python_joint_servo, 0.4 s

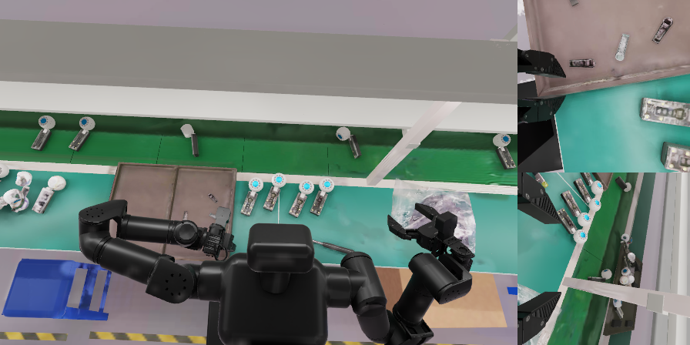R joints 26 -21 -75 -153 0 73 97, 265 -445 270, 73 34 -59, 40 -91 -2, 108. L joints -103 73 -142 -158 135 9 72, 148 173 53, 0 0 -100, -20 -98 0, 31. Camera -33 44 1276, 39 0 -92, 3 -100 1
right.servo_j([0.459, -0.362, -1.308, -2.666, 0.006, 1.274, 1.685])
right.gripper.move(0.108)
left.servo_j([-1.801, 1.277, -2.477, -2.755, 2.356, 0.160, 1.261])
left.gripper.move(0.031)

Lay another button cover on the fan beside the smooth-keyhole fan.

left.servo_j([-1.808, 1.314, -2.491, -2.761, 2.338, 0.187, 1.261])
left.gripper.move(0.033)
